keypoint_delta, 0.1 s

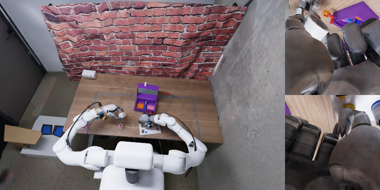R 25 1401 616, 3 100 4, 68 1 -73, 21, tips -58 -149 232, -56 -180 234, -28 -144 134, -8 -148 132, 10 -153 129. L -162 1264 637, 63 73 -28, 42 -1 91, 43, tips -70 140 220, -71 195 220, -32 146 134, -10 144 129, 6 152 117. Camera 1440, 2 83 56, 100 -2 0

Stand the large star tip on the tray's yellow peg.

R500507499515500485486499516t500500500i500500500 L500500500482500461518499539t500500500i500500500
